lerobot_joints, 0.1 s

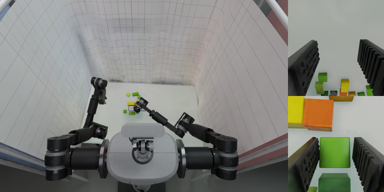R joints -56 105 38 -67 -6 82 54, 532 37 20, 50 0 -87, 0 -100 1, 35. L joints -118 -100 106 -95 -4 122 -111, 548 313 116, 1 -9 -100, 100 0 1, 41. Camera -172 7 1357, 53 -2 -85, 0 -100 2
{"right_j1.pos": -56.0, "right_j2.pos": 105.4, "right_j3.pos": 38.2, "right_j4.pos": -66.7, "right_j5.pos": -6.1, "right_j6.pos": 81.6, "right_j7.pos": 53.7, "right_grip.pos": 44, "left_j1.pos": -117.7, "left_j2.pos": -100.4, "left_j3.pos": 106.5, "left_j4.pos": -95.0, "left_j5.pos": -3.9, "left_j6.pos": 122.3, "left_j7.pos": -111.5, "left_grip.pos": 51}

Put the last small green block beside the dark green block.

{"right_j1.pos": -55.4, "right_j2.pos": 105.2, "right_j3.pos": 38.5, "right_j4.pos": -68.2, "right_j5.pos": -5.3, "right_j6.pos": 83.3, "right_j7.pos": 53.3, "right_grip.pos": 44, "left_j1.pos": -117.7, "left_j2.pos": -100.4, "left_j3.pos": 106.5, "left_j4.pos": -95.0, "left_j5.pos": -3.9, "left_j6.pos": 122.3, "left_j7.pos": -111.5, "left_grip.pos": 51}
